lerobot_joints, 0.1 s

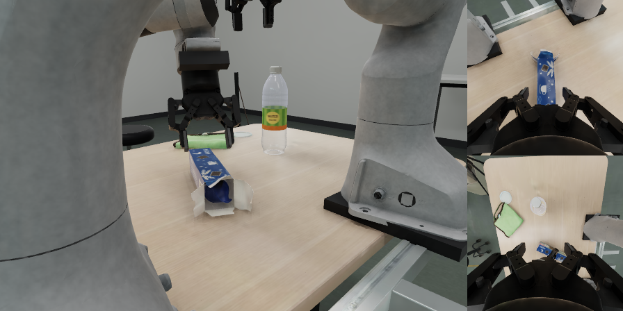R joints 1 -41 1 -154 -1 112 46, 326 -245 313, -1 -3 -100, -100 -2 1, 85. L joints -34 18 -12 -128 -6 120 119, 272 -78 89, -42 20 -89, 44 90 0, 76. Camera -239 281 256, 74 -61 -29, -64 -77 -1
{"right_j1.pos": 1.0, "right_j2.pos": -40.7, "right_j3.pos": 1.1, "right_j4.pos": -153.6, "right_j5.pos": -1.1, "right_j6.pos": 112.0, "right_j7.pos": 46.0, "right_grip.pos": 100, "left_j1.pos": -33.6, "left_j2.pos": 17.9, "left_j3.pos": -12.5, "left_j4.pos": -128.4, "left_j5.pos": -6.3, "left_j6.pos": 119.8, "left_j7.pos": 118.9, "left_grip.pos": 89}

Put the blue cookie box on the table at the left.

{"right_j1.pos": 1.0, "right_j2.pos": -40.7, "right_j3.pos": 1.1, "right_j4.pos": -153.6, "right_j5.pos": -1.1, "right_j6.pos": 112.0, "right_j7.pos": 46.0, "right_grip.pos": 100, "left_j1.pos": -33.9, "left_j2.pos": 19.2, "left_j3.pos": -12.7, "left_j4.pos": -131.9, "left_j5.pos": -6.3, "left_j6.pos": 125.3, "left_j7.pos": 118.8, "left_grip.pos": 89}
